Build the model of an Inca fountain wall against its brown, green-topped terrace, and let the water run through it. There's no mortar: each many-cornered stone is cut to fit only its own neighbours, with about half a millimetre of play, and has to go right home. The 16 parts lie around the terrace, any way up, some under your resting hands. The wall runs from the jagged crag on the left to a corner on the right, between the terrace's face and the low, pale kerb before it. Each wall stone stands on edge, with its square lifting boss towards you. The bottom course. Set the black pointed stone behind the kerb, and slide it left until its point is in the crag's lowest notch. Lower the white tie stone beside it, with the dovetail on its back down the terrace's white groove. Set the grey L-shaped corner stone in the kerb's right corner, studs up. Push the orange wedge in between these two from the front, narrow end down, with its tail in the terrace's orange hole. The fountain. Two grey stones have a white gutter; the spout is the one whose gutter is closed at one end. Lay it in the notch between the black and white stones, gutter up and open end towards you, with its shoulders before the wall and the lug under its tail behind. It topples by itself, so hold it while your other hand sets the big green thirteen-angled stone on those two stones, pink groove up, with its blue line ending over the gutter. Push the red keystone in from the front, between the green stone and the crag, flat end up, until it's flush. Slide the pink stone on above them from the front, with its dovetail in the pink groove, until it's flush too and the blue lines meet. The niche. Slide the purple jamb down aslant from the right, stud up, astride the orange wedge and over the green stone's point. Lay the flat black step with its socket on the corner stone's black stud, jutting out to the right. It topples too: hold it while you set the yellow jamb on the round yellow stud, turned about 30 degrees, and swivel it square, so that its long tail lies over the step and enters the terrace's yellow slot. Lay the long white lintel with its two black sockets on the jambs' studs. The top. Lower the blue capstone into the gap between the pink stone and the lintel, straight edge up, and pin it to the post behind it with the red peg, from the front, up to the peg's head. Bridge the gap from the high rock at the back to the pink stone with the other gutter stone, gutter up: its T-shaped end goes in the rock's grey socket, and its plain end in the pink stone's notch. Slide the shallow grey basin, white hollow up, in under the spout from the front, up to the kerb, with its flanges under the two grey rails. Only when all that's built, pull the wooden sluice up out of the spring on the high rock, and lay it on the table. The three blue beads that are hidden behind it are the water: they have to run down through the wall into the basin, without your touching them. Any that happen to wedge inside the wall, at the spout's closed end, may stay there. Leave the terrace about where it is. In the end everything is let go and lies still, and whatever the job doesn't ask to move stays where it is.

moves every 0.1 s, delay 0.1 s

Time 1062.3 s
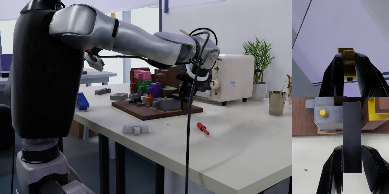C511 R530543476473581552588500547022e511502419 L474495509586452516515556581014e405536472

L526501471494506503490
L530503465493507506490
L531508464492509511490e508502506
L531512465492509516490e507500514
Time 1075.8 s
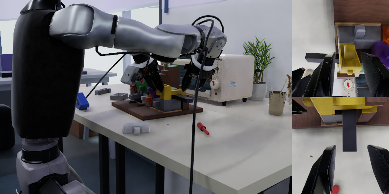C511 R533535471473582551588500547040e512498415 L510537478543587526450499587033e460492500

R501498499 L495489498e499484500
R501498500 L496490498e499482500
L495493500
L494497499
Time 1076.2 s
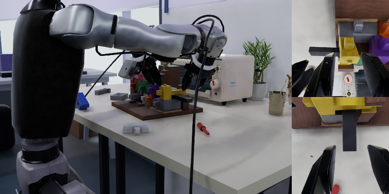C511 R533535471473582551588500547040e512498415 L509533477543586526450499587033e459488500

L496495499
L497494500e499486499
Re501495498 L499496500e499487498
Re501495498 L499500502
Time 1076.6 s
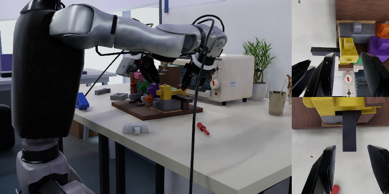C511 R533534471473581552588500547040e512498415 L508531476543586526450499587033e459485500

R500502499 L499504501
R499503499
hold
hold
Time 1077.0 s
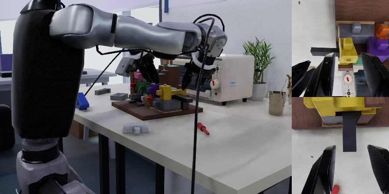C511 R533534471473581552588500547040e512497415 L507531476542587526450498587033e459483499

hold
hold
hold
hold
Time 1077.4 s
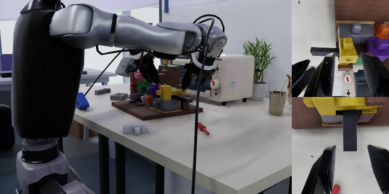C511 R533535471473581551588500547040e512497415 L507531476542587526450499587033e459483500

R499498498500493496500 L503487504493496498500
R497497495499485493500 L507474508487492497500
R494498491498482491520 L506468517485491496500
R492499489498483492520 L504469523486492496500
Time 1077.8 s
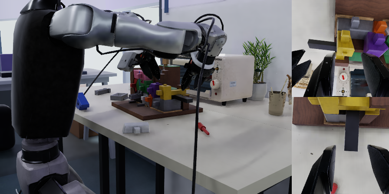C511 R532534470472582549584496555045e512496414 L508527479542588522444507583033e456482501

R490500488498484494512 L500473528488492496500
R486503487498484495500 L497477530490493497500
R485505485498485496500 L494480532492494497500
R483505484498485496500 L491482535492495498500
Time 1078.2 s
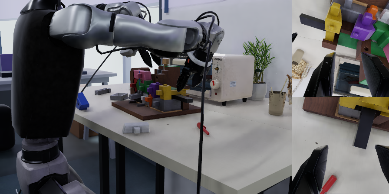C511 R529534466470585542572491569060e513496411 L508518490544589515436519574033e449479505

R488503490498489497500e500494491 L494489522495497499500
R487503489498489497500e500493490 L491493522495497499500
R484505486498488498500 L488494527495496498500
R480506483498485498500 L484493536494494498500
